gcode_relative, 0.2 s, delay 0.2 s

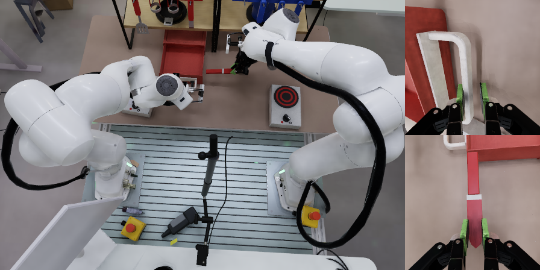R 396 -105 116, 0 47 -89, 100 -2 0, 22. L 335 139 32, 47 -1 -88, -88 3 -47, 26. Camera -303 9 1130, 36 1 -93, 4 -100 1

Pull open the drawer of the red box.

T1 G91 G1 X6.6 Y27.6 Z-1.2 A0.0 B0.0 C0.0 S0.3
T2 G91 G1 X0.0 Y0.0 Z0.0 A0.0 B0.0 C0.0 S26.1
